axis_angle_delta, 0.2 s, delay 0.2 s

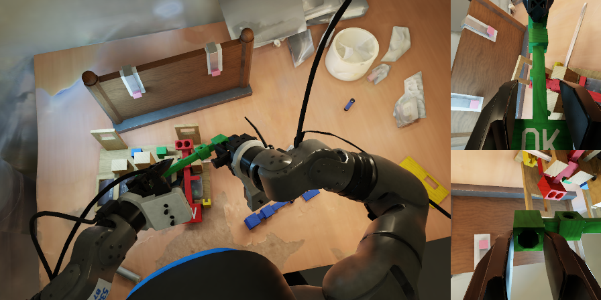R 283 -96 142, 67 18 -72, -16 98 10, 22. L 269 1 148, 50 -72 -48, -73 -5 -68, 35. Camera 90 -14 687, 32 -14 -94, -40 -92 0

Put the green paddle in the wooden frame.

right position: 0.0 0.0 0.0; rotation: 0.57 0.78 0.27 0.1; gripper: 0.0
left position: 0.7 -0.7 -0.7; rotation: 0.69 0.19 0.70 0.4; gripper: 3.5
